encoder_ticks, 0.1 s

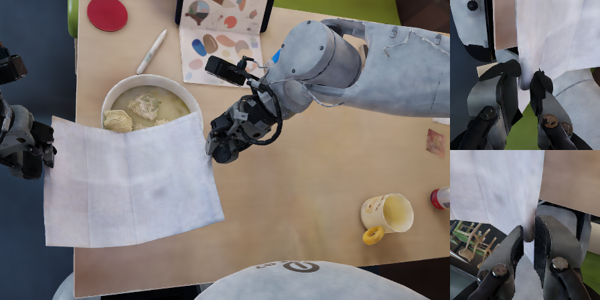R joints -140 73 131 -99 93 25 42, 322 -9 222, -28 41 -87, -7 -91 -41, 8. L joints -30 -19 37 -107 -45 26 -68, 305 255 226, -22 -44 -87, 17 -90 41, 8. Camera 158 205 836, 24 -35 -90, -9 -94 34
457,2883,3540,924,3108,2331,2527,8,1701,1835,2474,825,1532,2346,1275,8

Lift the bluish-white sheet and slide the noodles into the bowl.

447,2891,3536,959,3104,2333,2558,0,1714,1794,2470,875,1513,2329,1256,0
